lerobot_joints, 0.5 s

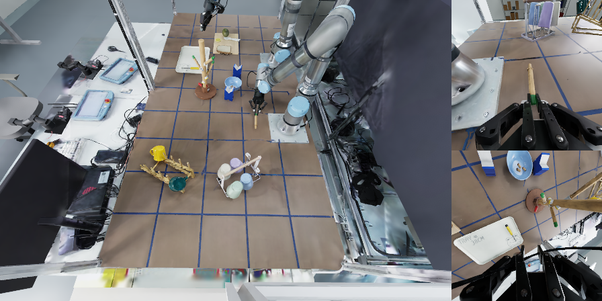R joints 89 -88 93 -118 -76 204, 604 -189 356, 36 24 -90, 32 88 36, 34. L joints -124 -94 -145 -56 131 235, 216 277 42, 8 72 -69, 99 -12 -1, 15. Camera 447 1137 1015, -2 -49 -87, -100 -1 3
{"right_j1.pos": 88.8, "right_j2.pos": -87.8, "right_j3.pos": 93.2, "right_j4.pos": -117.5, "right_j5.pos": -75.7, "right_j6.pos": 203.7, "right_grip.pos": 38, "left_j1.pos": -124.2, "left_j2.pos": -93.8, "left_j3.pos": -145.2, "left_j4.pos": -56.0, "left_j5.pos": 130.7, "left_j6.pos": 234.8, "left_grip.pos": 17}

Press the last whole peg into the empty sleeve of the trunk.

{"right_j1.pos": 88.8, "right_j2.pos": -87.8, "right_j3.pos": 93.2, "right_j4.pos": -117.5, "right_j5.pos": -75.7, "right_j6.pos": 203.7, "right_grip.pos": 38, "left_j1.pos": -124.3, "left_j2.pos": -88.8, "left_j3.pos": -143.6, "left_j4.pos": -62.5, "left_j5.pos": 130.8, "left_j6.pos": 234.7, "left_grip.pos": 0}
